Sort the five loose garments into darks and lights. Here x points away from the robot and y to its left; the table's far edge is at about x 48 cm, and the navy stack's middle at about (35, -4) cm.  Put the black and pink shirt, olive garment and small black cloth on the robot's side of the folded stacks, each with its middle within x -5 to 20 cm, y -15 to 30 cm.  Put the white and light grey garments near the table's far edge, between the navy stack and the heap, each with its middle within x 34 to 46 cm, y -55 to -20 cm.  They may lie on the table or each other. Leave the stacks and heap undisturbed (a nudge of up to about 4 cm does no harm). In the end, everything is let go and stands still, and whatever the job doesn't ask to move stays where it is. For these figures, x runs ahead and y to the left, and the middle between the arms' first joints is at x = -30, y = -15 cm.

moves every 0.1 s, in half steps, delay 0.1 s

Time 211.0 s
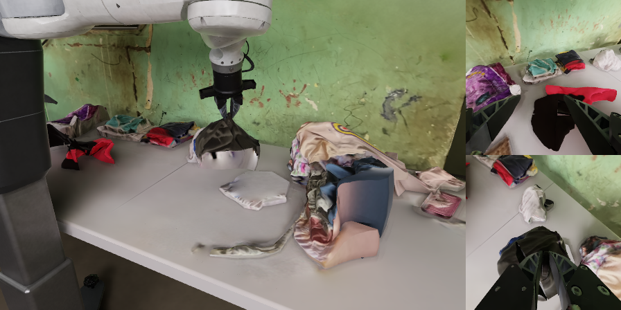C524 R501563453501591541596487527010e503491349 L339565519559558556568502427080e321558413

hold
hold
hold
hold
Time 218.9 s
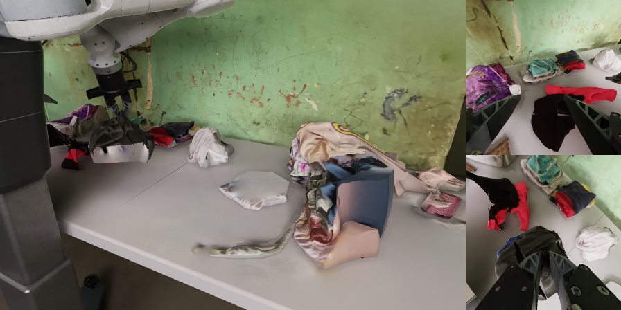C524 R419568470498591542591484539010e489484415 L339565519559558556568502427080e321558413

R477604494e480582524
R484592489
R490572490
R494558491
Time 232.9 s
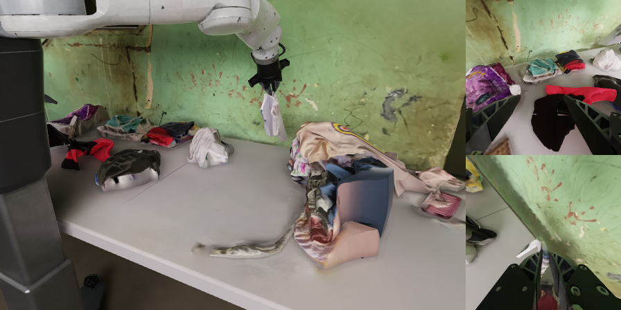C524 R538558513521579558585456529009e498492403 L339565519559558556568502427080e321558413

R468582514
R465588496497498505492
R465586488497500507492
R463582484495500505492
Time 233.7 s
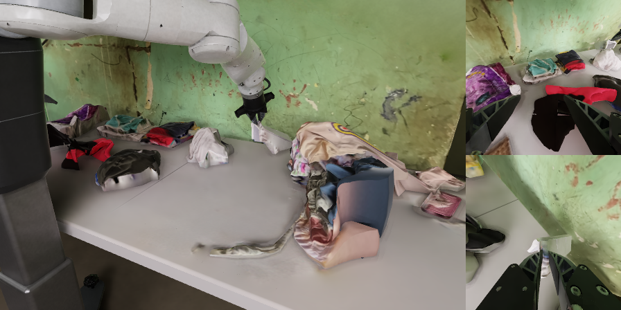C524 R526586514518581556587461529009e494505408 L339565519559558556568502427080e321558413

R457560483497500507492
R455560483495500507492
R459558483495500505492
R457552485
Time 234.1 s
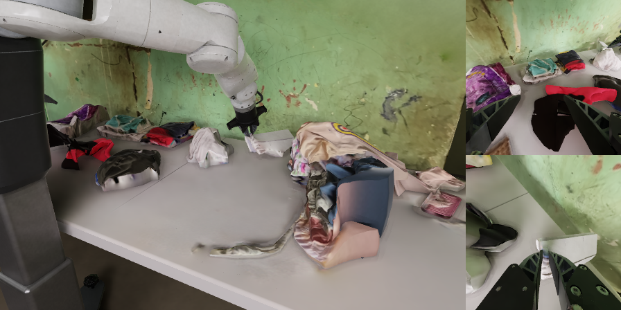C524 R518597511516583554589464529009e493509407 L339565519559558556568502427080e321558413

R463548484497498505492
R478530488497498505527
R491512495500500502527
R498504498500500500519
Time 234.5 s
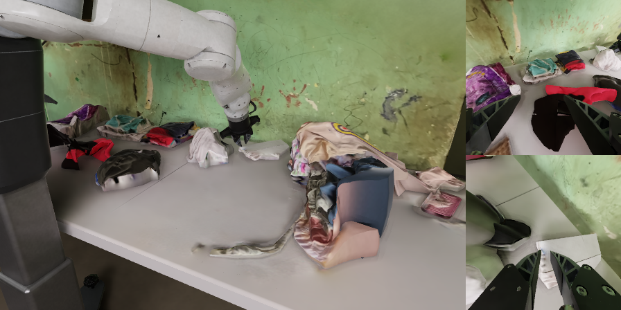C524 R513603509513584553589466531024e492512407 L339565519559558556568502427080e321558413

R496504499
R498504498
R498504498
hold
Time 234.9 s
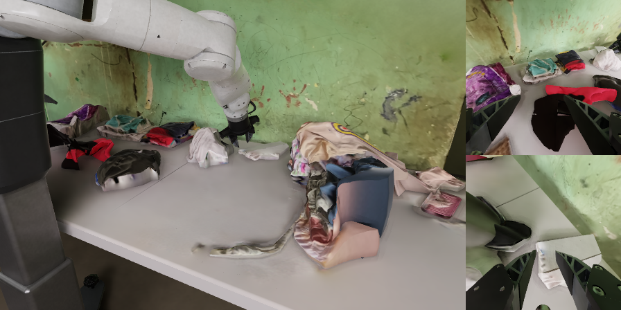C524 R512603509513584553589466531034e492512407 L339565519559558556568502427080e321558413

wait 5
R497480496500506502500
R495458495501510506500
R493418497504518510500
R495394495504524510500
R479384495506526511500
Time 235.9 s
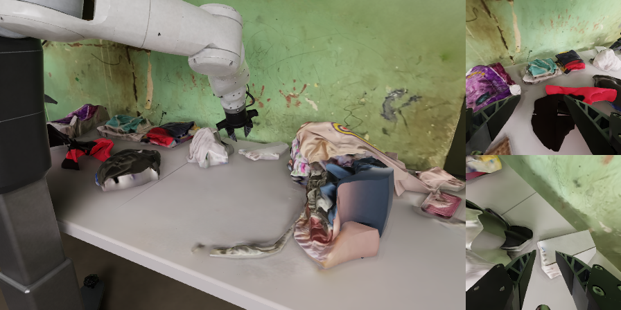C524 R510594507514585551593471521034e495509403 L339565519559558556568502427080e321558413

R468386491506530513500
R443408489507532515509
R429430488505532515509
R404468482501532516505e497510505
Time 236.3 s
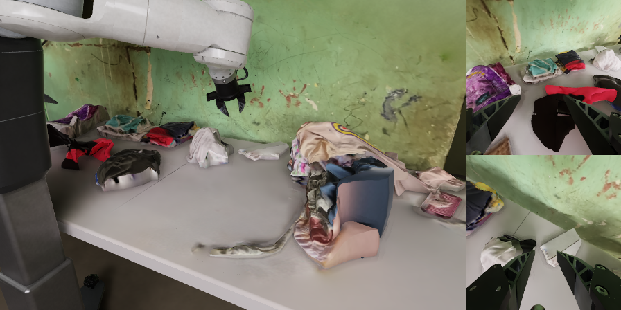C524 R502572506519585550598480496040e499507398 L339565519559558556568502427080e321558413

R390482486503532516500e491504520
R385484491504528511500
R386484495504526511500
R406494496502518512500
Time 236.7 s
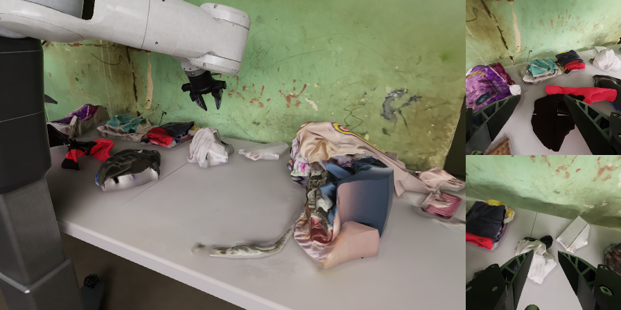C524 R482568502523586546595490471043e497509401 L339565519559558556568502427080e321558413

R429494500501512508500
R465496500501506504500
R482496501
hold
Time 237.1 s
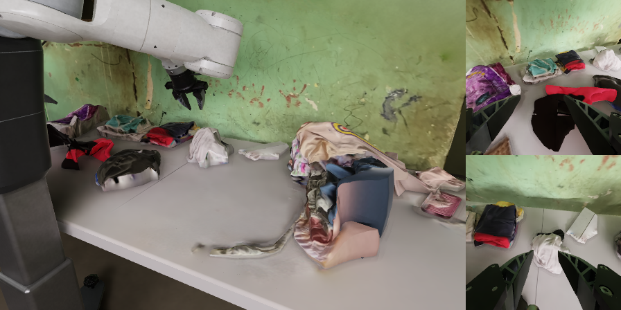C524 R470568502522587545593495464043e494512405 L339565519559558556568502427080e321558413

hold
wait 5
R507514505500502500500
R514528510502504502500
R525548514500506502500
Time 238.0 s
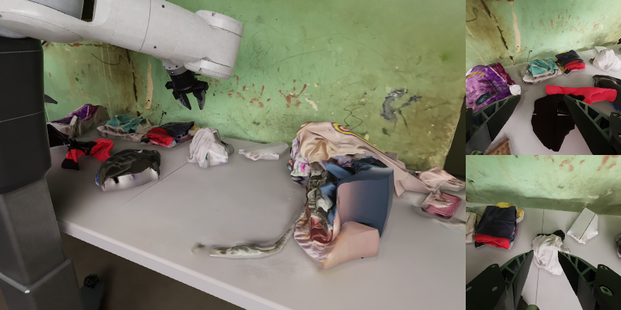C524 R471569503522586546593496463043e493512405 L339565519559558556568502427080e321558413

R529562517500506502500
R523558514500506502500
R515552508
R507544507
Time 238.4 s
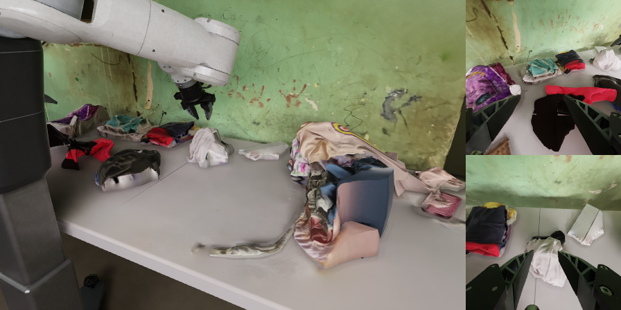C524 R477579506522586546591498459043e492515405 L339565519559558556568502427080e321558413

R505540505
R501536504
R500536502
R500524500498500500460
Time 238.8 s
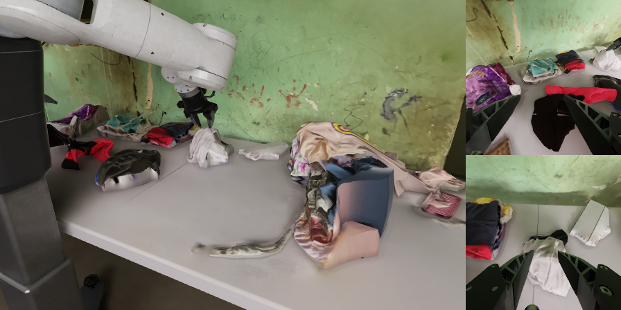C524 R478586507522586546591498459043e490518406 L339565519559558556568502427080e321558413

R498510500498500500460
R498506498500500500471
R499508496498500500489
R497508496498500500491
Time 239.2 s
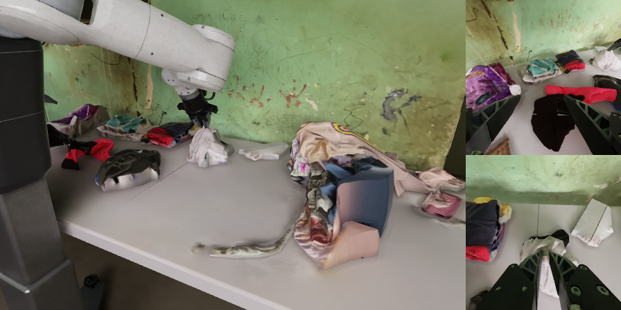C524 R478588508523586546591498459009e490518407 L339565519559558556568502427080e321558413

R499508496498500500491
R499506496498500500491
R499492496
R498480498
R500460500
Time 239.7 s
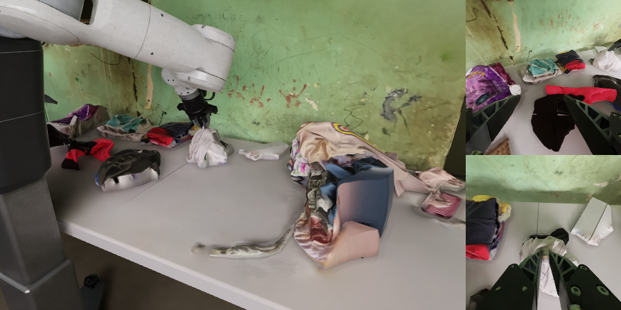C524 R477588507522587544591498459009e490518407 L339565519559558556568502427080e321558413

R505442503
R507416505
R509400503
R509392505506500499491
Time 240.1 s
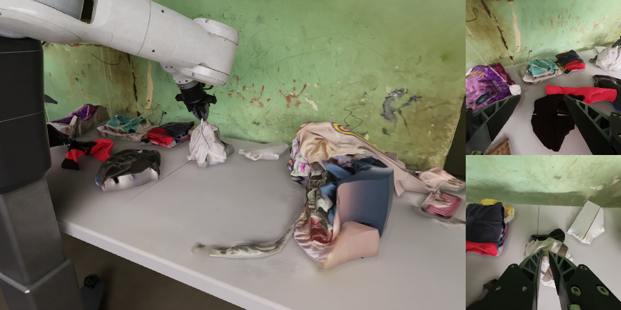C524 R477577505522588543591498459009e492514406 L339565519559558556568502427080e321558413

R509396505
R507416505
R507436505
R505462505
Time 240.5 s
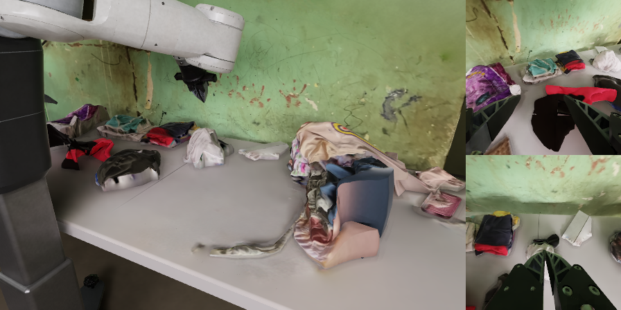C524 R478561505522587544591498459000e494509406 L339565519559558556568502427080e321558413

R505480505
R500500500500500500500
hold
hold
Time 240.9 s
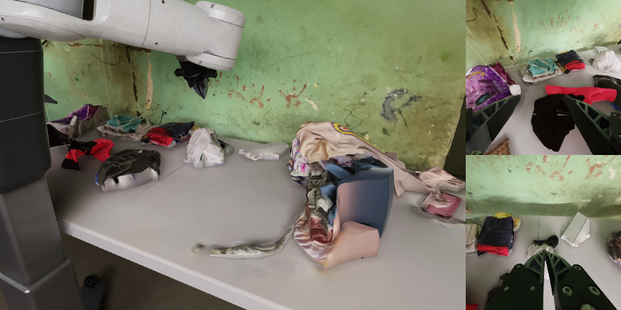C524 R478559505522587544591498459000e494508406 L339565519559558556568502427080e321558413

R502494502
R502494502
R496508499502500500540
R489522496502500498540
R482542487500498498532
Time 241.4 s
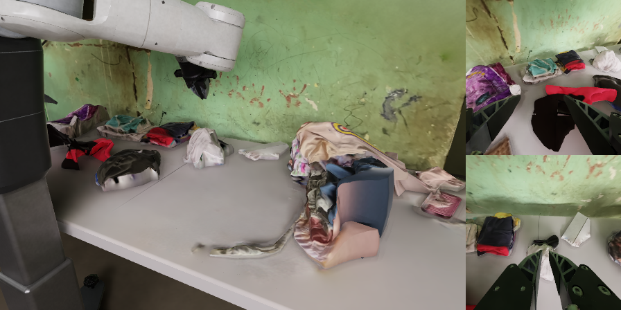C524 R477560505522587545591498459021e494508405 L339565519559558556568502427080e321558413

R475552484500496500513
R477548484
R486538486e501504496
R493520493e502496500
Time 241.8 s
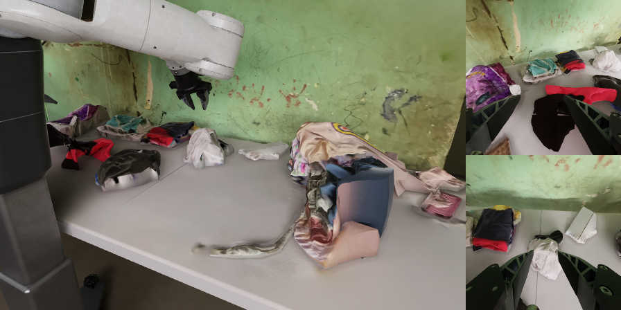C524 R473570502522587545592498460043e494512404 L339565519559558556568502427080e321558413

hold
R501494504
R500496502
R500496502
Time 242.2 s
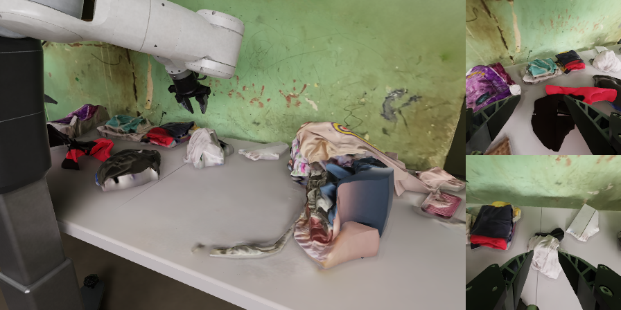C524 R473571501522587545592498460043e494512404 L339565519559558556568502427080e321558413

hold
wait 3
R505516507
R508534513502502498500
R510554512
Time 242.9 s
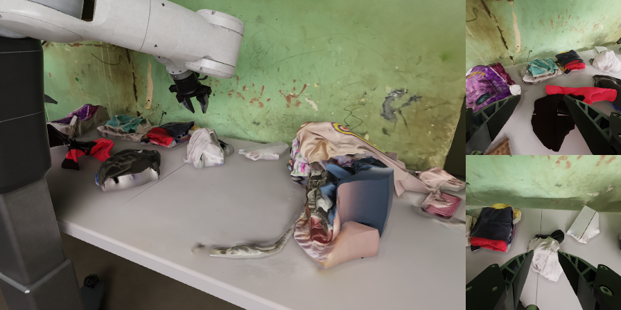C524 R474572503522586546592498460043e494512404 L339565519559558556568502427080e321558413

R505564515
R506556511
R501548506
R501542504
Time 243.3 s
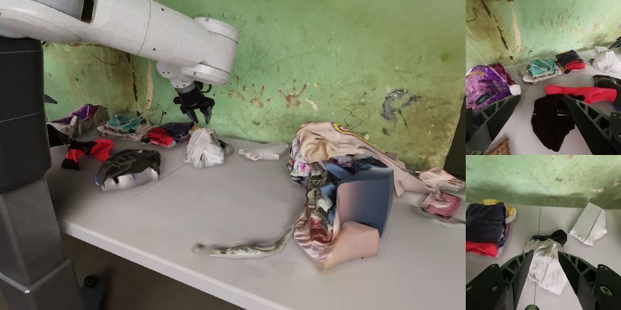C524 R476582506523586546591497460043e492515406 L339565519559558556568502427080e321558413

R498542500
R498528498498502502460
R498514498498502502460
R498506498498500500471
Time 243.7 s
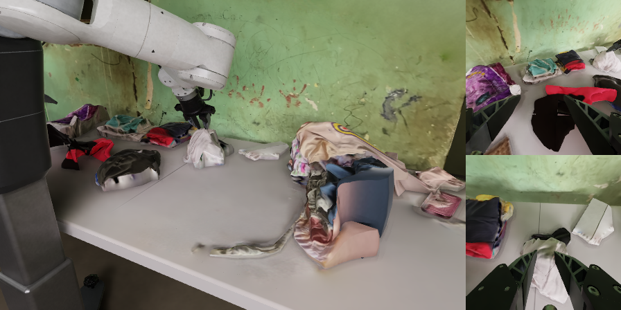C524 R476588507523586546591498459020e490517407 L339565519559558556568502427080e321558413

R497510494498500500489
R497508494498500500491
R497508494498500500491
R497506496498500500491
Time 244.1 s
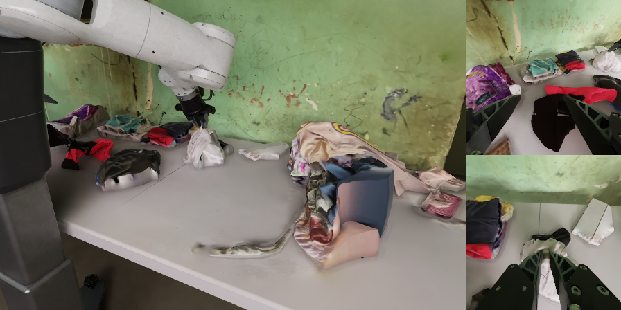C524 R476588507523586546591498459010e490517407 L339565519559558556568502427080e321558413

R497506496
R497504496
R500504498
R500504498
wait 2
R500492498
R500484498498498500491
R500476500
R505468505
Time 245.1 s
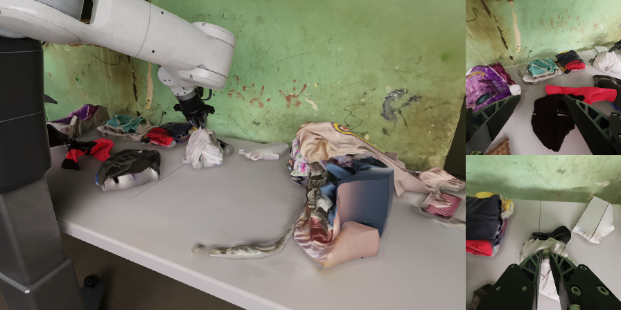C524 R475588506522587544591497460010e490517407 L339565519559558556568502427080e321558413

R505462507
R508458509
R508458509
R510460509
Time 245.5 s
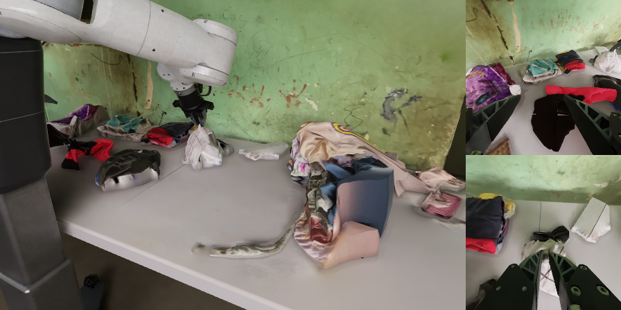C524 R475584505522587543592497460010e491516407 L339565519559558556568502427080e321558413

R510460509
R510458509
R508456511
R508456511
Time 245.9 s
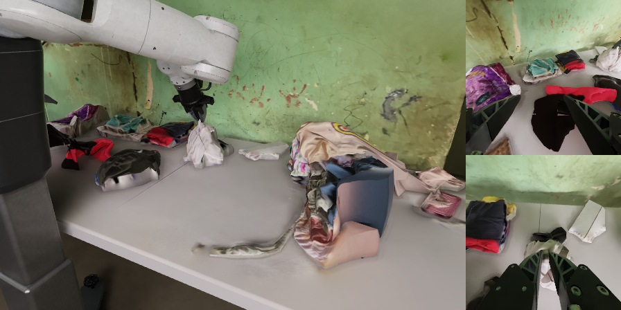C524 R475580504522588543592497460010e492514406 L339565519559558556568502427080e321558413

R508456509
R510458509
R510458509
R510458509
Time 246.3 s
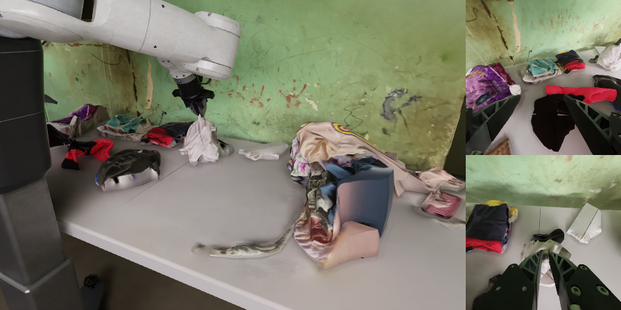C524 R475575504522588543592497460010e493512406 L339565519559558556568502427080e321558413

R508456509
R508456509
R508456509
R510458509
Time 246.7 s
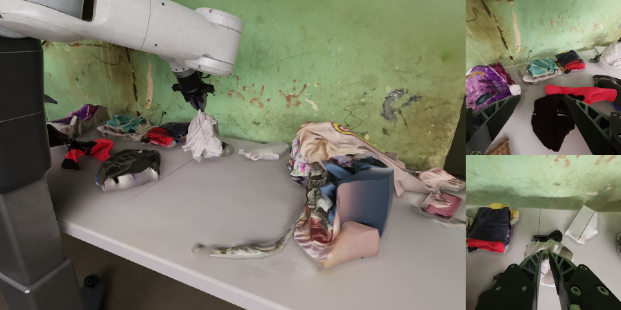C524 R475570504522588543592497460010e494510406 L339565519559558556568502427080e321558413

R510458509
R507456507
R507456507
R508456509
